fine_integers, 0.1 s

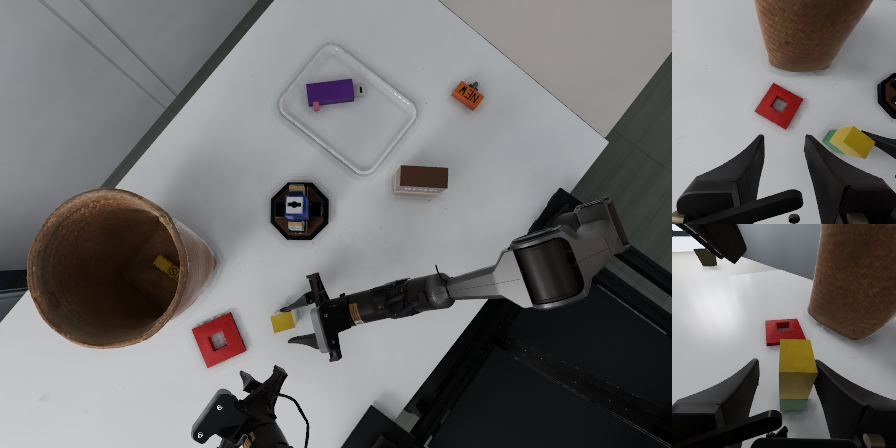R 317 199 86, 53 76 -37, 82 -57 0, 56. L 323 324 173, 57 3 -82, 4 -100 -1, 42. Camera 335 44 938, 5 -6 -100, -77 -64 0
31734,19928,8604,-19872,-10364,-13456,5559,32293,32364,17280,-29727,-613,-9368,4221

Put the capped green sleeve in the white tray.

32590,20162,8025,-20085,-10337,-13397,5622,32289,32374,17278,-29725,-619,-9369,4240
